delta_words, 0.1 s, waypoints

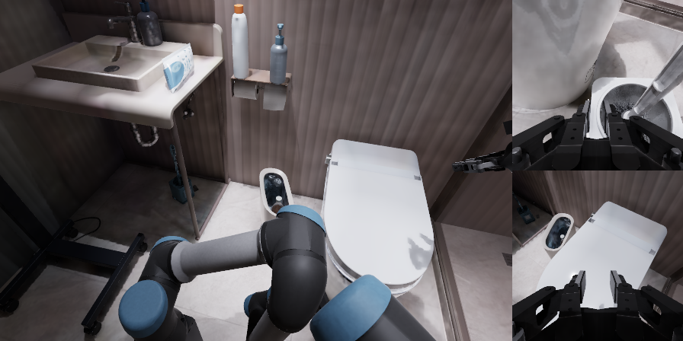R 503 437 502, -22 73 65, 95 0 32, 30. L 258 1051 414, 67 73 17, 24 1 -97, 14. Camera 1234, 0 67 74, 100 0 0

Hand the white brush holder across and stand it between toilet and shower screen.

R right 0 tipaway 0 L left 35 up 91 away 7 ccw 1 tipright 1 close 14
